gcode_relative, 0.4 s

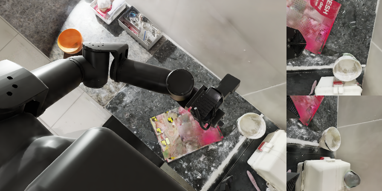R 271 -387 148, 82 14 -56, 14 -99 -4, 103. L 360 -162 152, 11 -42 -90, -2 -91 42, 0. Camera 163 26 903, 12 11 -99, 68 -73 0

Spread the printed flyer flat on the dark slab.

T2 G91 G1 X-47.4 Y-23.1 Z-46.0 A2.4 B-0.7 C-12.1 S21.0
